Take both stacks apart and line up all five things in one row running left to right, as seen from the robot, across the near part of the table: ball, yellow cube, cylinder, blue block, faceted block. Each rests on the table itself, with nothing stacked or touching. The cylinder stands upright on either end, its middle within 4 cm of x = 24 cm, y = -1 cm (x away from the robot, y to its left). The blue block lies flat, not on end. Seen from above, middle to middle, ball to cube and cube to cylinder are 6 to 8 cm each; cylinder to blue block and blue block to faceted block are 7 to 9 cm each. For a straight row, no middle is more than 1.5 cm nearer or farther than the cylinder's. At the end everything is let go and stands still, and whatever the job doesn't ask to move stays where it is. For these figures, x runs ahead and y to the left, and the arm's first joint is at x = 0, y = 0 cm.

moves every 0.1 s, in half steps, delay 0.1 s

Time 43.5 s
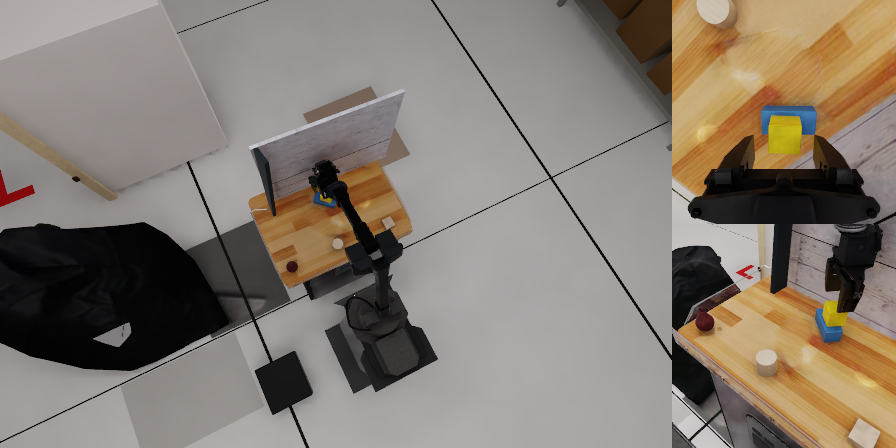C573 R503771355500600500404500528055

hold
hold
hold
R500514500
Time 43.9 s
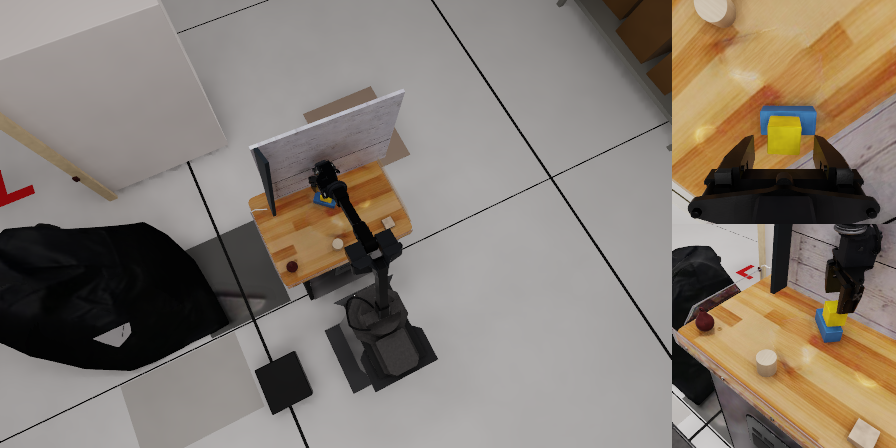C573 R503771356500600500404500528055

R497526499
R499534498
R501536497
R498528496
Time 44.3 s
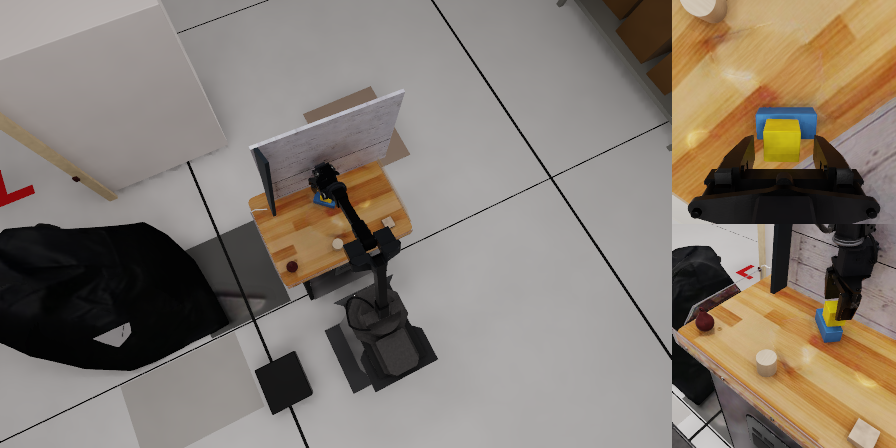C573 R502776356500600501404499529055

R498522496
R499512498498500501460
R501504497498500501460
R499500498500500500460
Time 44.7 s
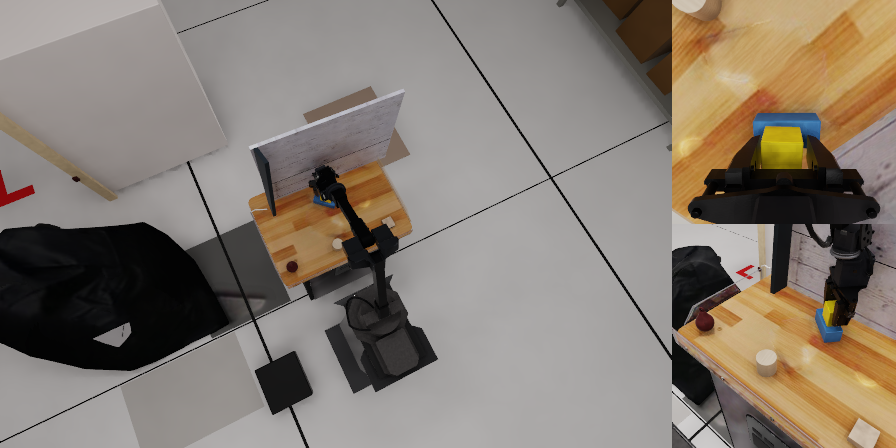C573 R502779356500600501404500529038

R499500498500500500468
R499500498500500500468
R499500498500500500468
R499488498
R499478498
R500466500
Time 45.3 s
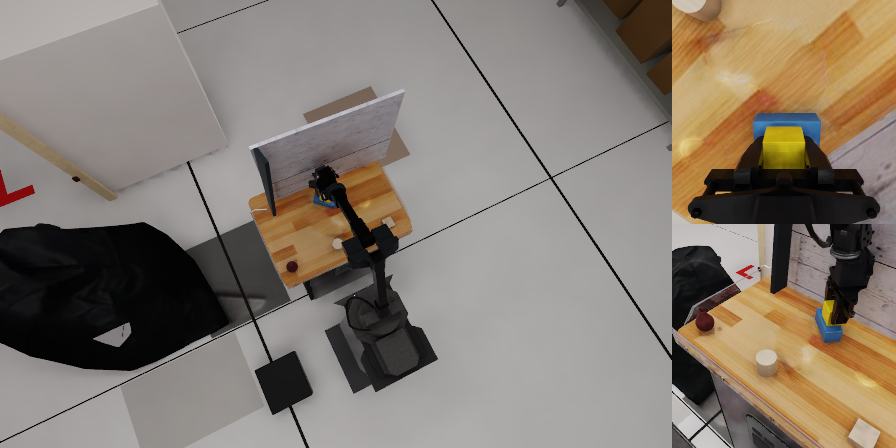C573 R502779356500600500404500529033

R500454500
R497466504
R498480505
R499492503
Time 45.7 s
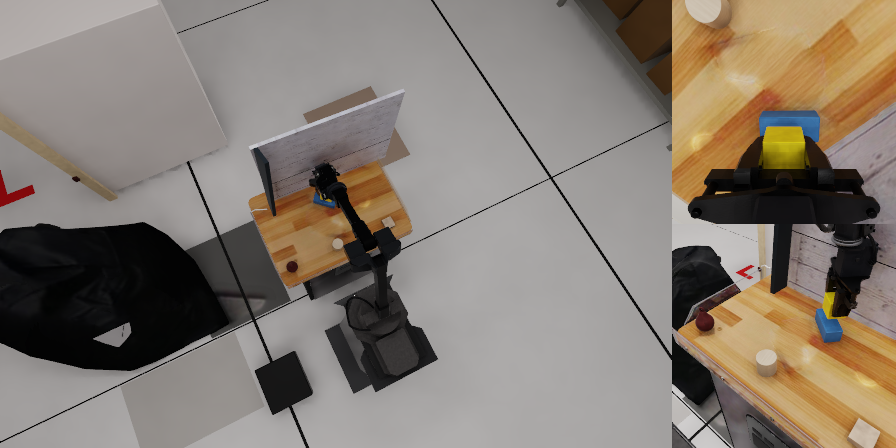C573 R503775355500600499404501529033

R499492503
R498492501
R498492501
R498494501
hold
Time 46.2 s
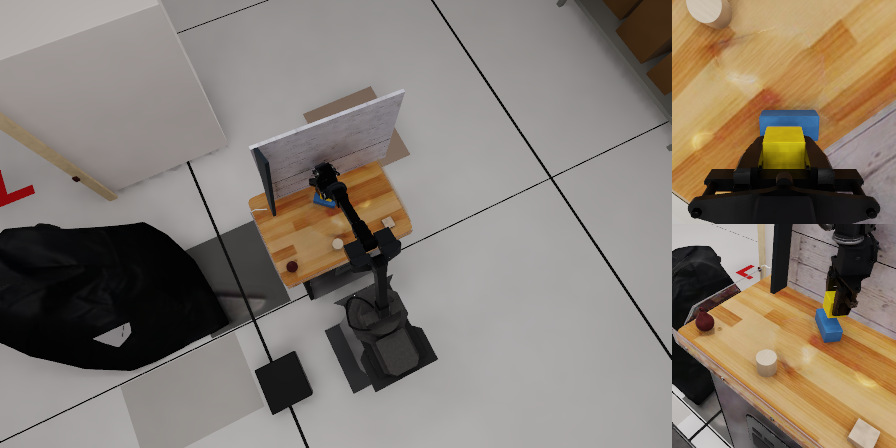C573 R503774355500600499404501529033

hold
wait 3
R497500484500484500490
R494500469500470500490
R489502445500468500490
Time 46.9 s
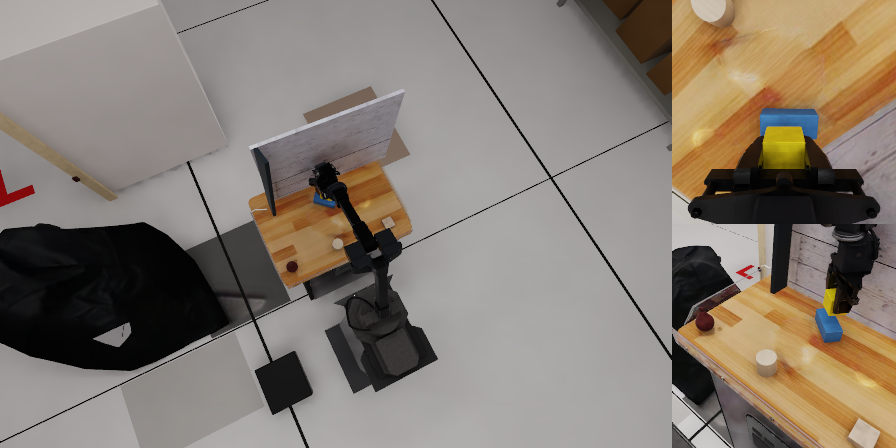C573 R503773354500600500403500524033

R484506430500468500490
R484502439500474500490
R482502440501476502490
R482506431501474502490
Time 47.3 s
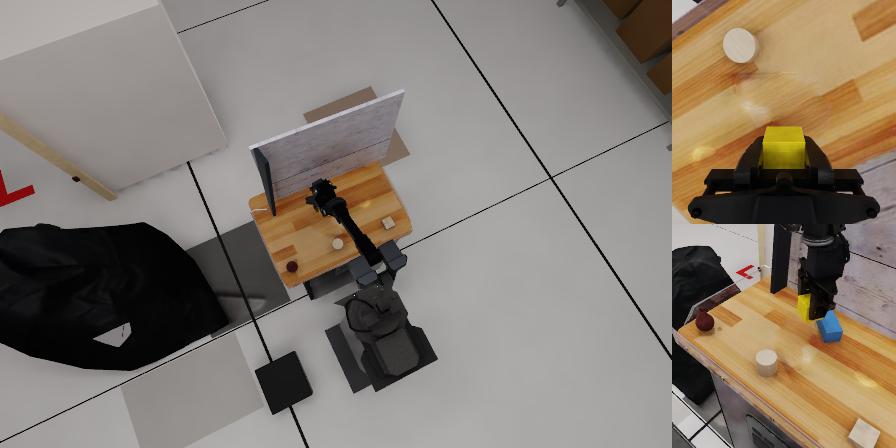C573 R501774343501600499400501506033

R484508430500474500490
R482510431502472499490
R482514426502470499490
R484514430500472500490
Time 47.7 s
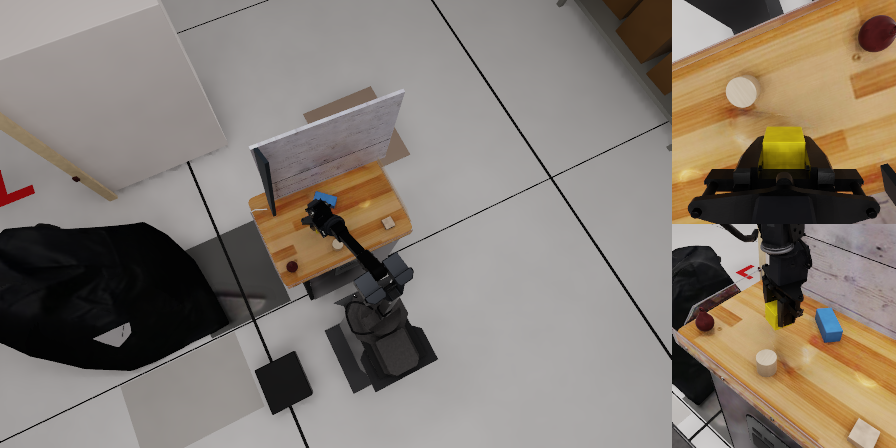C573 R498775329500600499400500491033

R486518438501470502490
R487522446502472499490
R490522452500476500490
R492516466500482500490
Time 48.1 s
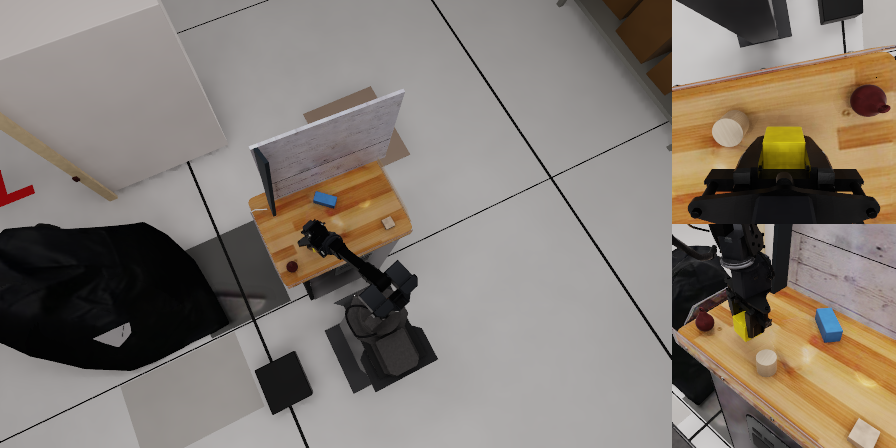C573 R496779318500600499404500474033

R496518478502482499490
R497524484502480499490
R501526484499480498490
R503522488499484498490
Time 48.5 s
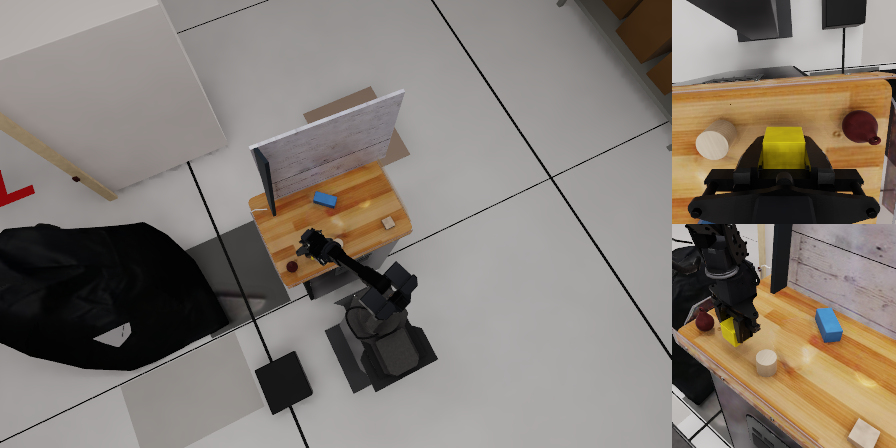C573 R494781314499600500407499463033

R503522488499486498490
R502516490499492498490
R504516494
R503520496
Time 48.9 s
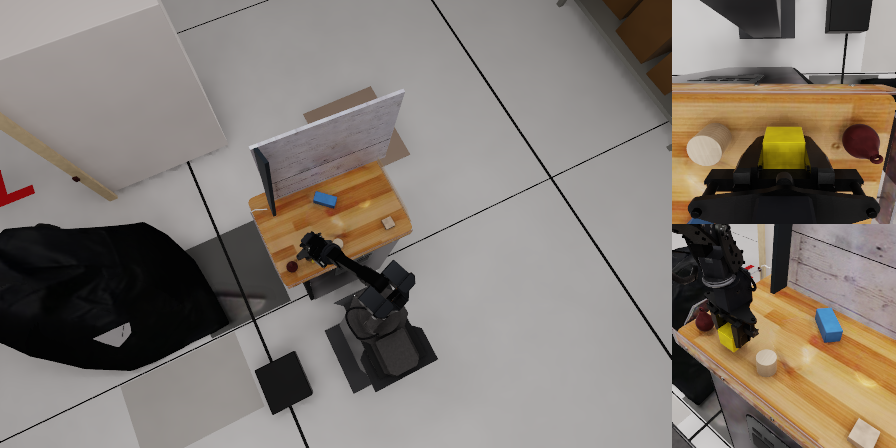C573 R494783313499600500410499457033

R505522496
R504518494
R504512494
R503508496
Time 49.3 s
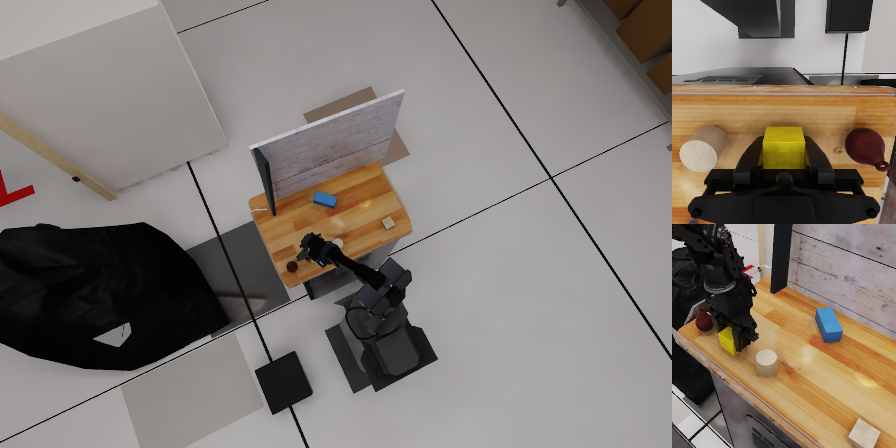C573 R494785313499600500410499457033

R503506496
R503506496
R503504496
hold
hold
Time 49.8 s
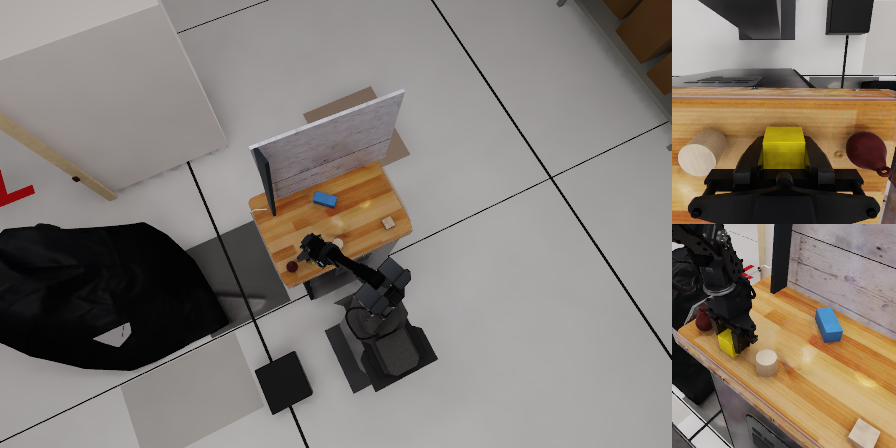C573 R494786313499600500410499457033

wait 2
R500500500500498500524
R500500500500498500524
R500500500500500500521
hold
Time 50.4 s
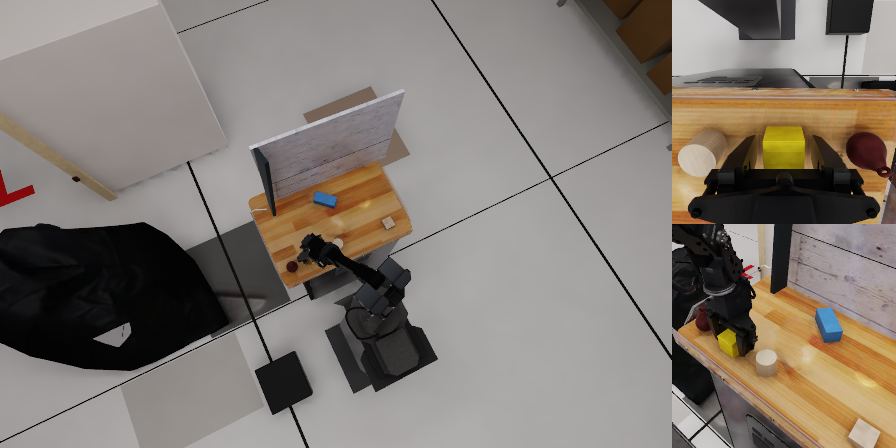C573 R494786313499600500410499457053

hold
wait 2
R500484500
R500466500
R499456503500494500500
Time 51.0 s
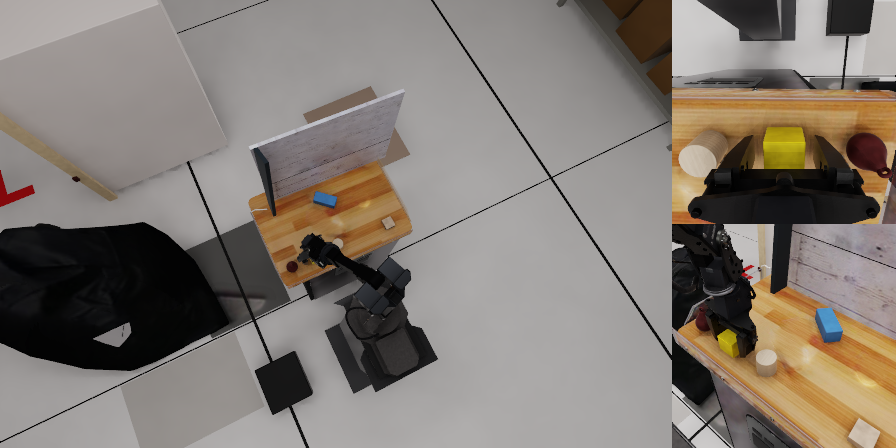C573 R495785312500600499410500457055

R497452508501490502500
R501462535504478503500
R510474557502470504500
R519484571501472502500
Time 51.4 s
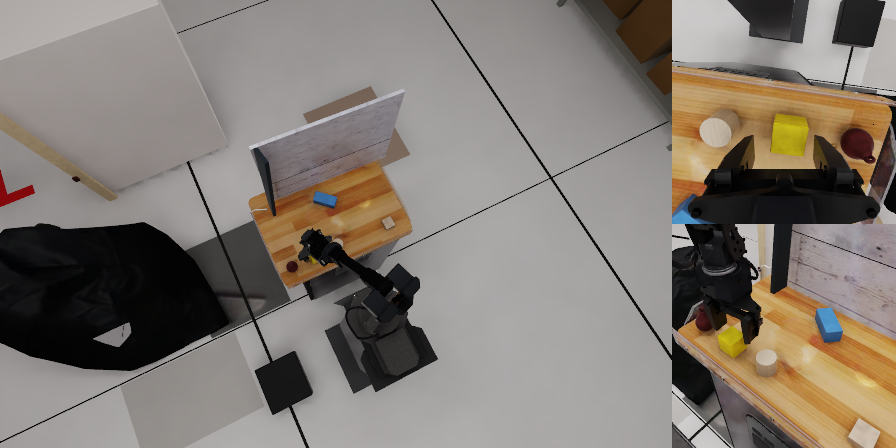C573 R495779315501600500418501442055

R522490578500474500500
R518496551497488499500
R518498551497488499500
R517496563497474499500
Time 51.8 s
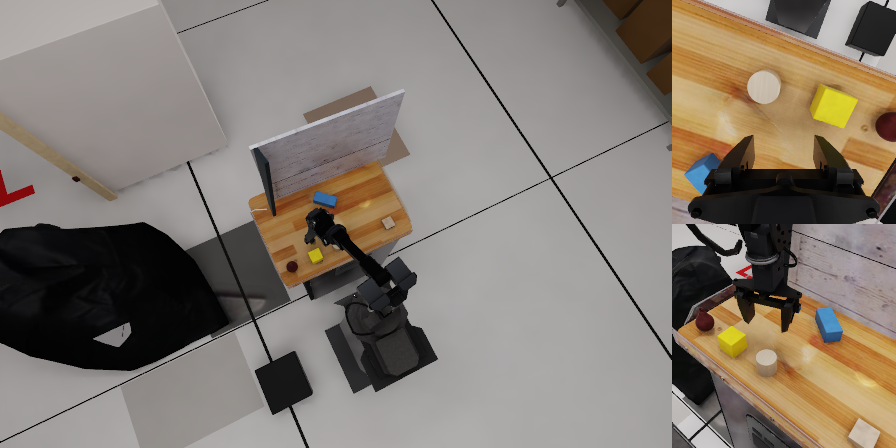C573 R498777327500600501431501428055

R513496551498486501500
R517500549498486501500
R518498560498472501500
R515498550498484501500
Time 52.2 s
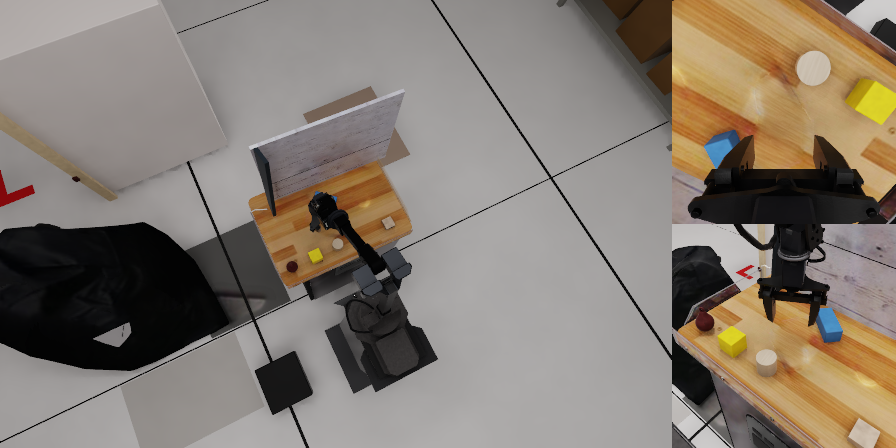C573 R500776337501600501446501416055

R516500543498490501500
R514500542497482499500
R514500544500484500500
R512500530500490500500
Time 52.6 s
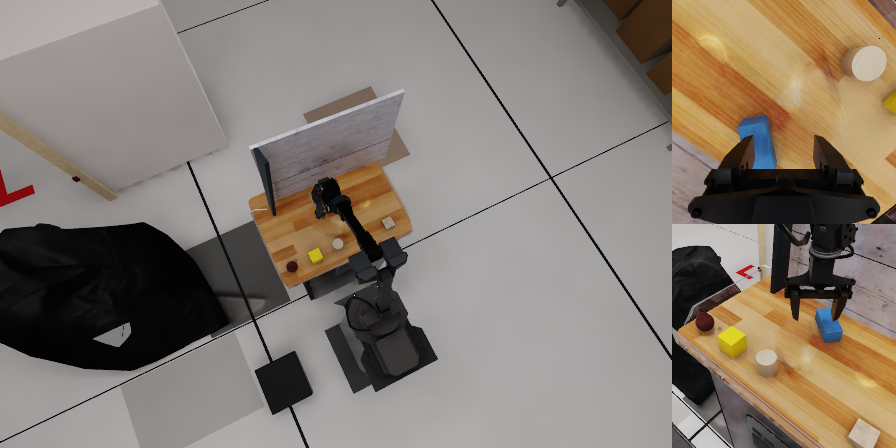C573 R502777346501600501458501409055

R509502524498488501500
R507502523498484501500
R508504521498488501500
R506502517498490501500
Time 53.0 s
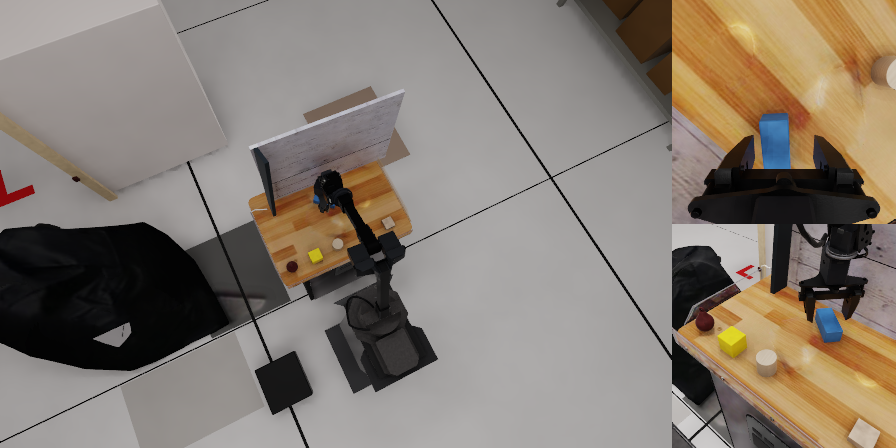C573 R504777351501600501468501405055

R504500513498492501500
R504504509
R504510503
R502512504
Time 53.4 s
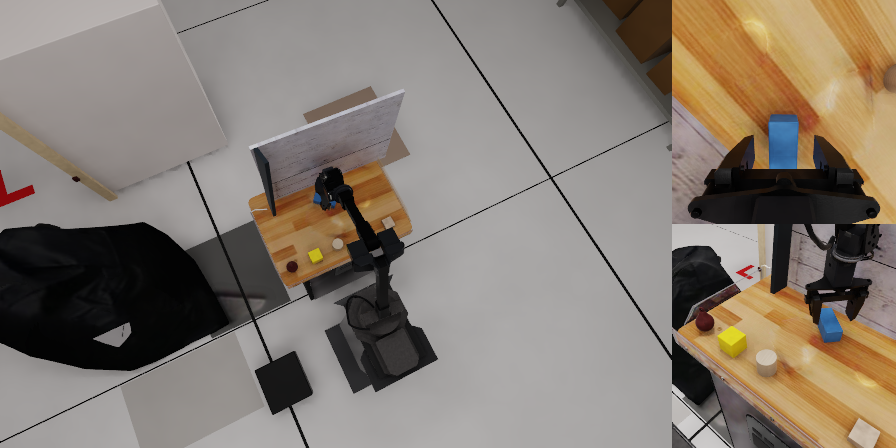C573 R504779352501600500473500404055

R501508502
R502502504
R502498504
R502498504
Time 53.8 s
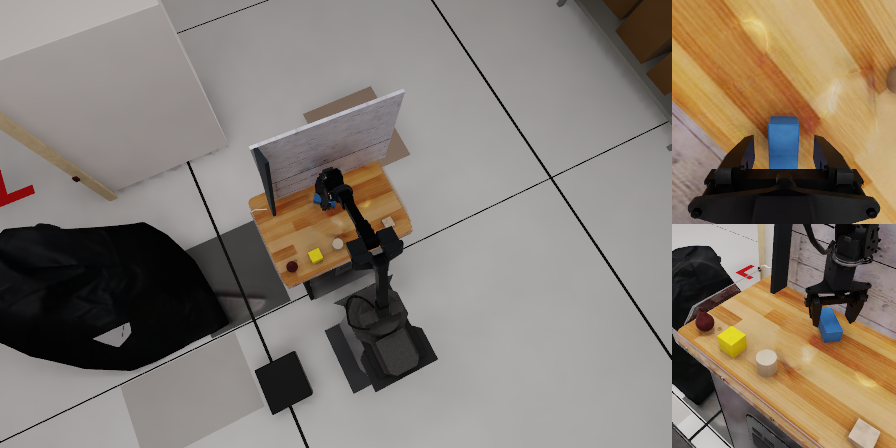C573 R504780353501600500473500404055

R502498504
R502498504
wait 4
R497510499
R497524499
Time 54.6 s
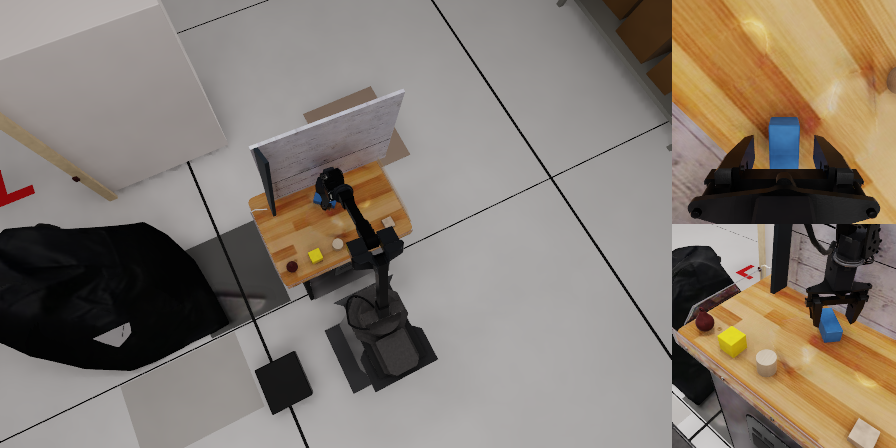C573 R505780353501600499472500404055

R498530501
R499532498
R500526496
R500520496
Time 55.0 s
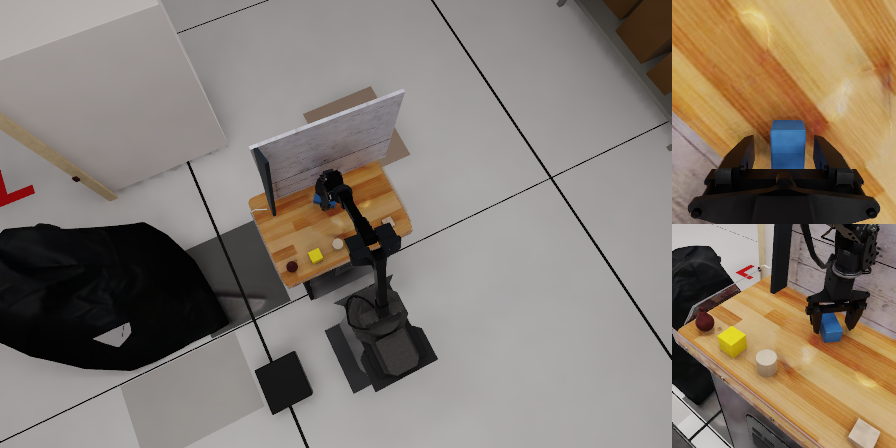C573 R504785354501600500472500404055

R499510498500500500460
R498504496499500498460
R499502498500500500460
R501502497500500500471
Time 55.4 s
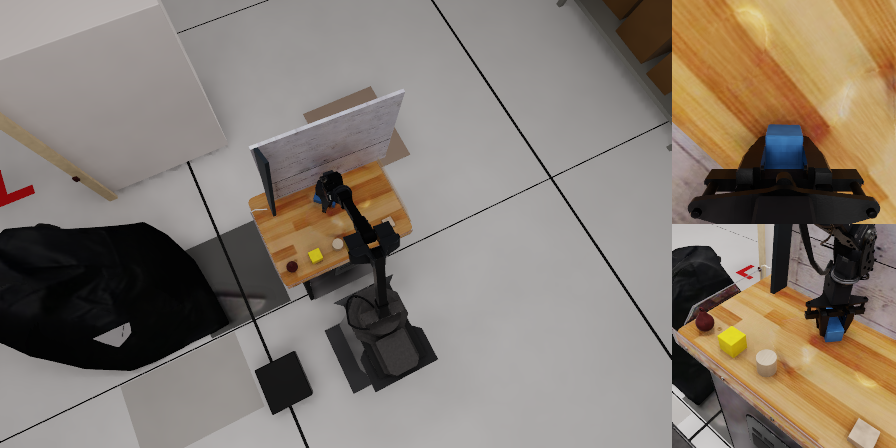C573 R504786353501600500472500404030

R499500498500500500471
R498502496499500498471
R501490497
R502478499
R500466500
R498456501
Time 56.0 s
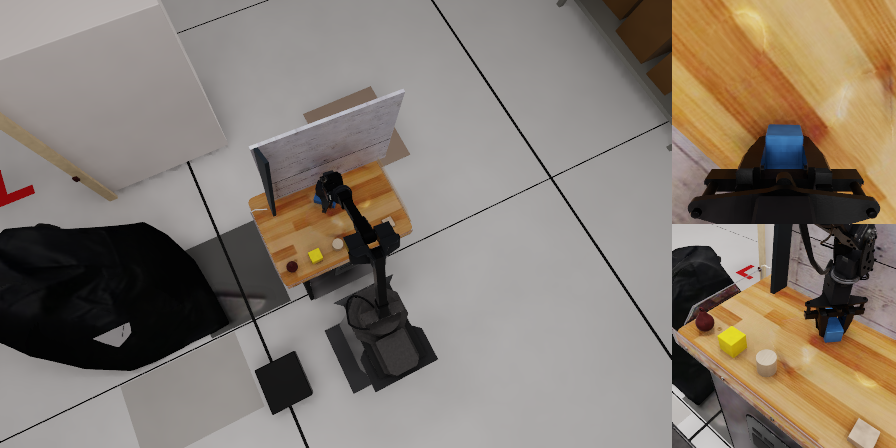C573 R505786353501600498472499404030

R499466503
R496480506
R498490505
R497490504
